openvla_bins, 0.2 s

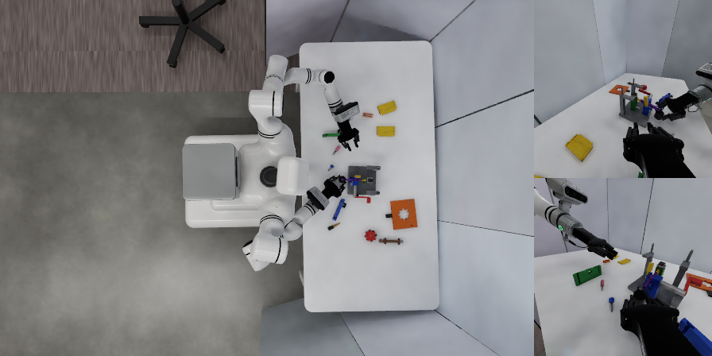R 316 13 1972, 69 -57 45, 67 73 -11, 30. L 357 -132 1911, 41 79 44, -88 47 -2, 21. Camera 2007, 0 -3 -100

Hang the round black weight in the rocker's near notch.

128 128 128 128 128 128 83 128 128 128 128 128 128 97
